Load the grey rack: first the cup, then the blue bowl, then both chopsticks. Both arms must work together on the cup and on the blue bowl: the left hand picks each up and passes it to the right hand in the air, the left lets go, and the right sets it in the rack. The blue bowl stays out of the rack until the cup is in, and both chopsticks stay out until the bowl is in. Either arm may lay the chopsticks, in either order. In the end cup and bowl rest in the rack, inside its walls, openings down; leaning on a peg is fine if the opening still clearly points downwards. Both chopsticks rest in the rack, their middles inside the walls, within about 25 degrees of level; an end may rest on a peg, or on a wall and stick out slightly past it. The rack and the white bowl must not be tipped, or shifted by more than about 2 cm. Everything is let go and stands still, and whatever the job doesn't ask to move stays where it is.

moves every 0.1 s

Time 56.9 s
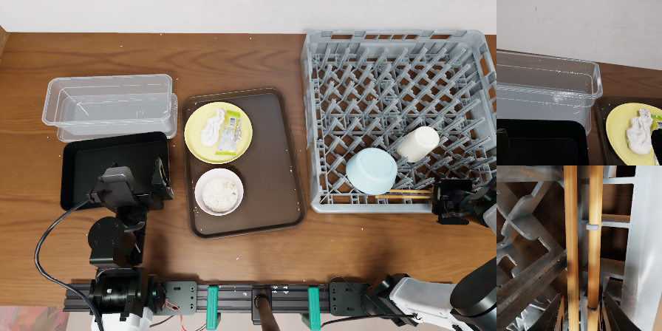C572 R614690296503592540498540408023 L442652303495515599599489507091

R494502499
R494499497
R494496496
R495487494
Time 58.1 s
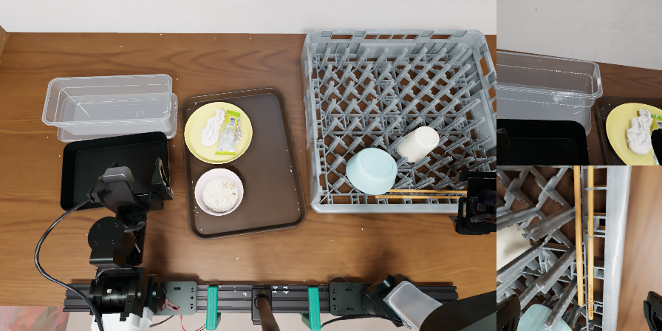C572 R612667288501593536497536407083 L442652303495515599599489507091

R506462505506498495512
R504473505506498496506
R503480504506498496500
R502483504505498496500
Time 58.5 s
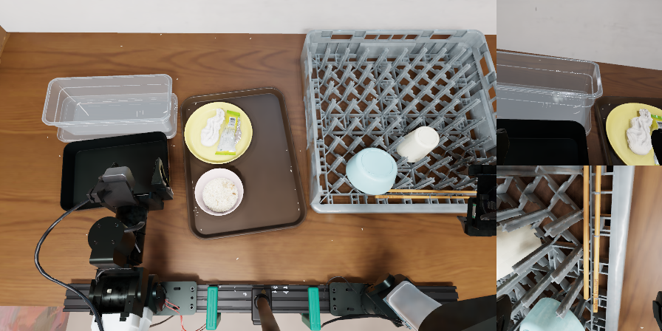C572 R613662289502593537497537407091 L442652303495515599599489507091

R501484504505498497500
R501484504505498497500
R502484505505498497500
R501487504505499497500
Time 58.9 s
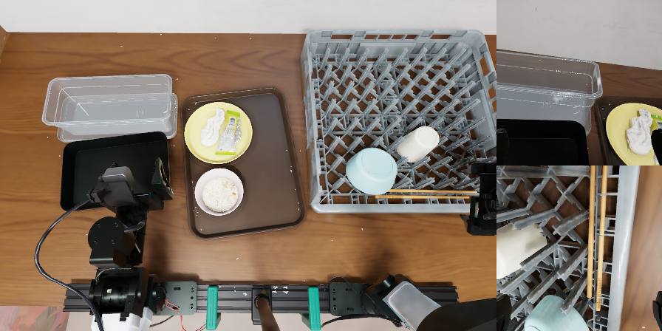C572 R613660289503592538499538408091 L442652303495515599599489507091

R500493502503499499500
R500497501
hold
hold
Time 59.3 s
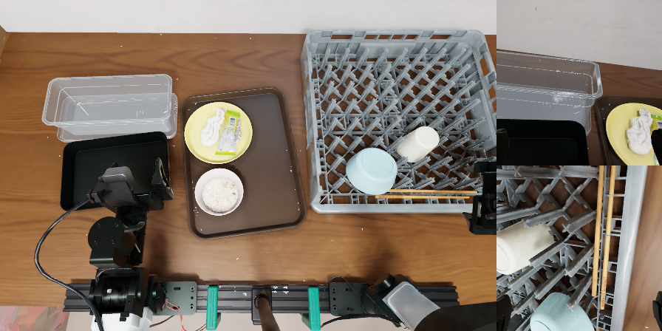C572 R614658290504591541500541409091 L442652303495515599599489507091

hold
R500502500
hold
R500502500
R500502500
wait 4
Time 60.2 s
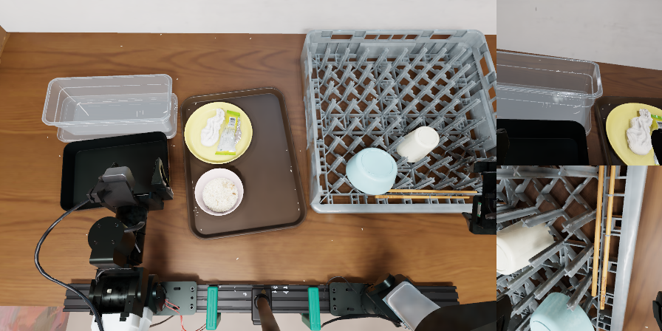C572 R614658290503591541500541409091 L442652303495515599599489507091

hold
hold
hold
hold
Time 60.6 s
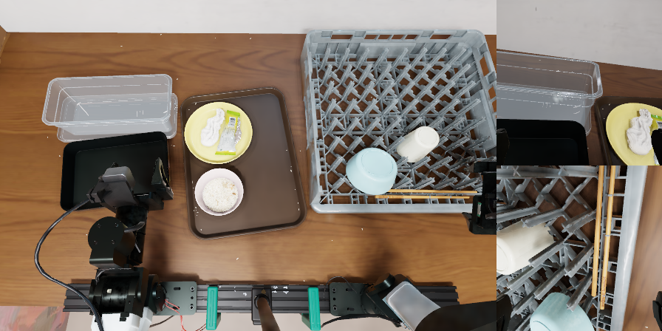C572 R614658290503591541500541409091 L442652303495515599599489507091

done
